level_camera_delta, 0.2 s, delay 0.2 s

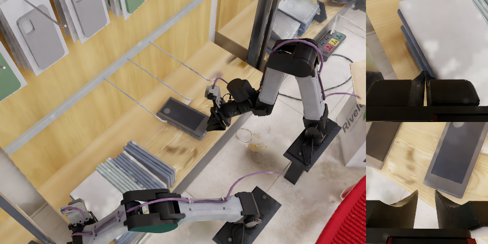R 94 1187 746, -84 54 1, 18 26 95, 33. L -299 1210 396, -22 48 85, 92 -19 35, 0. Camera 1274, 0 84 54, 100 0 0

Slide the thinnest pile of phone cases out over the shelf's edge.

R448507539501499510499 L500500500500500500500
